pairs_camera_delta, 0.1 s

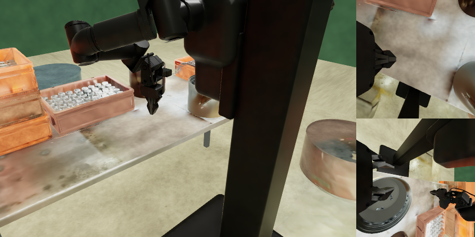R 246 -225 1303, -47 88 -11, -74 -32 59, 57. L -111 -35 1185, -3 86 51, 87 28 -41, 0. Camera 669, 0 -87 -49

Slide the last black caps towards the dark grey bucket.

R: position x=+0 y=-6 z=+0 rotation rx=+0.3 ry=-0.3 rz=+0.4 grip=+2 | L: position x=+0 y=+0 z=+0 rotation rx=+0.0 ry=+0.1 rz=-0.1
